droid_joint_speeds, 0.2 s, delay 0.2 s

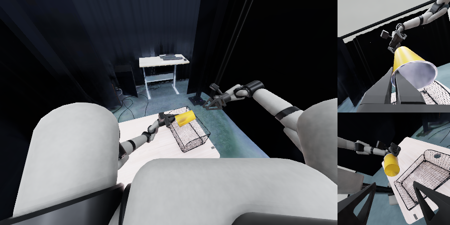R joints -24 52 -15 -100 29 43 -90, 489 -168 356, -19 87 -46, 81 -12 -57, 89. L joints -15 24 -45 -60 37 -68 -54, 478 2 293, 20 -92 33, -89 -31 -34, 5. Torso joints 678. Base. Camera 64 60 749, 70 0 -72, 0 -100 0

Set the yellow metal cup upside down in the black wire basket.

[0.00, 0.00, -0.02, -0.02, 0.01, 0.02, 0.07, 0.00, 0.00, -0.06, 0.00, 0.02, -0.01, 0.00, 0.00, 1.00, 0.000, 0.000, 0.000, 0.00]
